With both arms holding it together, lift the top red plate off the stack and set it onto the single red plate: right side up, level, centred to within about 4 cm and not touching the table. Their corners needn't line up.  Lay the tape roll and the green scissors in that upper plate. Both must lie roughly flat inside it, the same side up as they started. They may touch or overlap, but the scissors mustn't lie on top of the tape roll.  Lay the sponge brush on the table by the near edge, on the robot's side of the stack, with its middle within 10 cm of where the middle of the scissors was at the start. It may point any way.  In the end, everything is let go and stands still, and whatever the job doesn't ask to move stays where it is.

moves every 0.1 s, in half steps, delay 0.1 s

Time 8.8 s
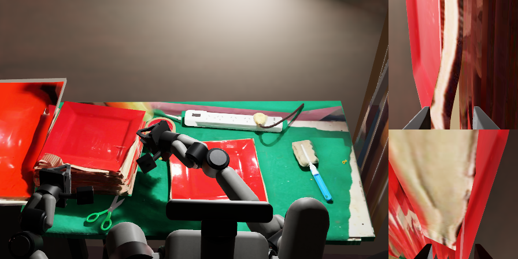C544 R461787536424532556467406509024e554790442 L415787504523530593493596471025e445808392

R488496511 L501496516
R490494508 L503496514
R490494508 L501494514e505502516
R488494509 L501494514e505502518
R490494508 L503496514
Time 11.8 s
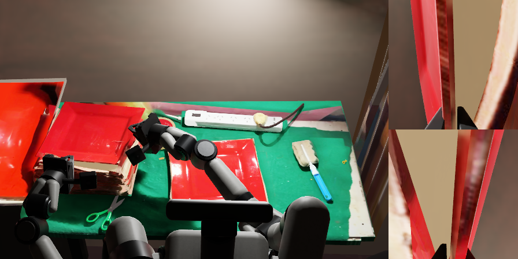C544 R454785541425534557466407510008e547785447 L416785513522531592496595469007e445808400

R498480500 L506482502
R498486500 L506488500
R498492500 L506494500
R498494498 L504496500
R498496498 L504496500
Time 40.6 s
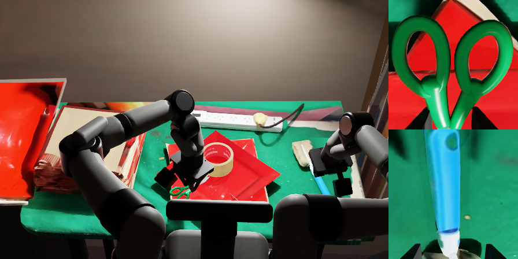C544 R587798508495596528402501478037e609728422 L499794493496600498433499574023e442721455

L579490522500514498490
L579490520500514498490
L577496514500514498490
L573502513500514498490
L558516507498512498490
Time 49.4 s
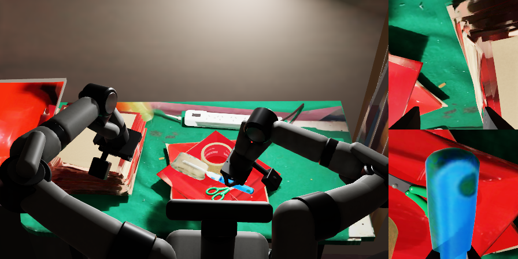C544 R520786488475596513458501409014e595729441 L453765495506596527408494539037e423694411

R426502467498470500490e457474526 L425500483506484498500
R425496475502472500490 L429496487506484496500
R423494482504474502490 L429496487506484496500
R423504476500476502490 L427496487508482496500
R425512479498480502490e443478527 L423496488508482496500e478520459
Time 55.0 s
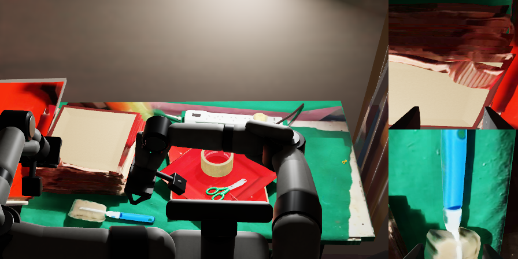C544 R461789480472596504488501401034e547724459 L409762488501591542400499505037e415701390

hold
hold
hold
hold
hold
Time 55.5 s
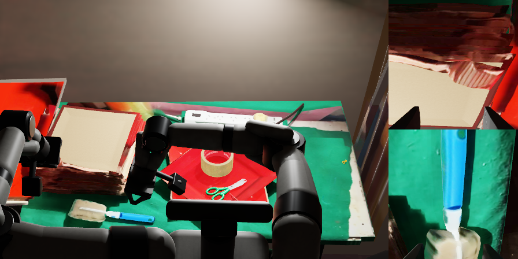C544 R461789480472596504488501401034e547724459 L409762488501591542400499505037e415701390

done
